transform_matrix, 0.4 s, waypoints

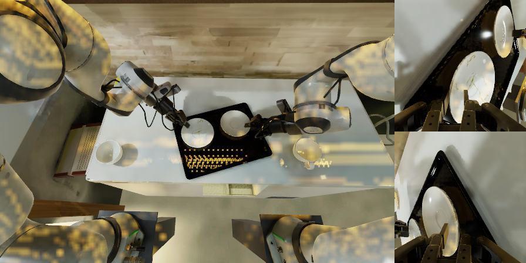R 447 -212 25, 27 65 -71, -26 -66 -71, 24. L 451 92 30, -32 -64 -70, -32 -62 71, 28. Camera 84 19 709, 44 2 -90, 2 -100 -1
right matrix: 0.927 -0.262 0.269 0.447 -0.375 -0.658 0.653 -0.212 0.005 -0.706 -0.708 0.025; gripper: 0.024
left matrix: 0.894 -0.317 -0.317 0.451 -0.448 -0.624 -0.640 0.092 0.005 0.715 -0.699 0.030; gripper: 0.028

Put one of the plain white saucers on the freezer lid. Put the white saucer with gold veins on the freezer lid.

right matrix: 0.927 -0.263 0.268 0.447 -0.376 -0.658 0.653 -0.212 0.005 -0.706 -0.708 0.025
left matrix: 0.898 -0.313 -0.310 0.448 -0.441 -0.634 -0.635 0.092 0.003 0.707 -0.707 0.027
